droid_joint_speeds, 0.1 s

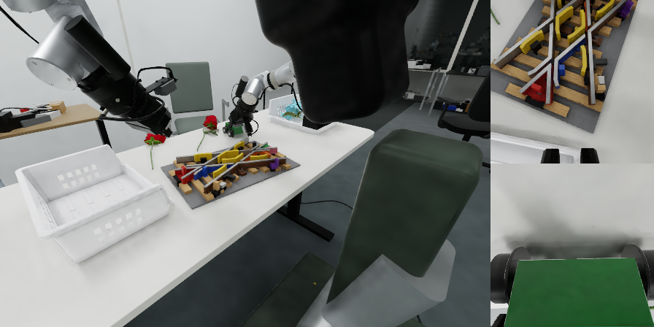R joints -55 -18 16 -34 0 33 134, 542 -267 61, 57 -15 -81, 25 97 -1, 87. L joints -69 103 -99 -117 -25 -23 19, 243 273 242, 14 -60 -79, -97 -22 0, 17. Camera -295 509 447, 62 -62 -48, -70 -71 0

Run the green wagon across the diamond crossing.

[0.00, 0.01, 0.00, 0.01, 0.01, 0.00, 0.01, 0.04, 0.00, 0.00, 0.00, 0.00, 0.00, 0.00, 0.00, 0.83]
